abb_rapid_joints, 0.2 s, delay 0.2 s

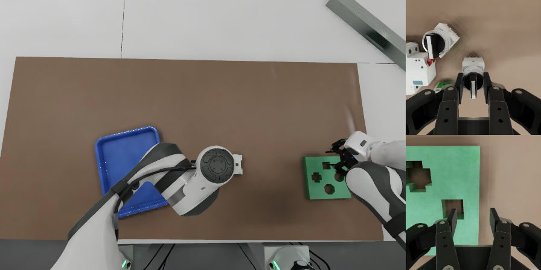R joints 21 -1 -36 -137 -1 136 -104, 477 -528 48, 0 0 -100, 100 3 0, 47. L joints -34 19 -15 -106 6 125 131, 453 -32 64, 0 -1 -100, -1 100 -1, 29. Camera 461 8 751, 15 -2 -99, 0 -100 2
T_ROB_R: MoveAbsJ [20.9,-0.6,-35.8,-136.8,-1.4,136.3,-104.3], vmax, fine, tool0;
T_ROB_R: g_MoveTo 47.0;
T_ROB_L: MoveAbsJ [-34.5,18.9,-14.9,-106.0,6.1,124.9,130.8], vmax, fine, tool0;
T_ROB_L: g_MoveTo 29.0;

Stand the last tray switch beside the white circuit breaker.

T_ROB_R: MoveAbsJ [20.9,-0.9,-35.8,-137.2,-1.5,136.2,-104.3], vmax, fine, tool0;
T_ROB_R: g_MoveTo 47.1;
T_ROB_L: MoveAbsJ [-34.5,19.2,-14.9,-106.3,6.2,125.5,130.7], vmax, fine, tool0;
T_ROB_L: g_MoveTo 0.3;
